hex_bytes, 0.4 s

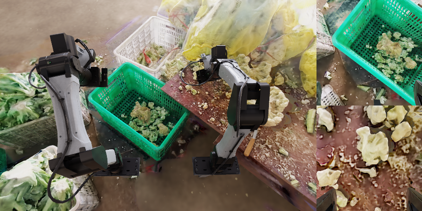R 236 744 569, -11 88 46, 97 -2 26, 74. L -261 533 398, -2 88 48, 100 1 2, 98. Camera 835, -2 88 47, 100 2 0

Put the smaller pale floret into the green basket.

7FD8088448067F67FE3C9800800800800800800000
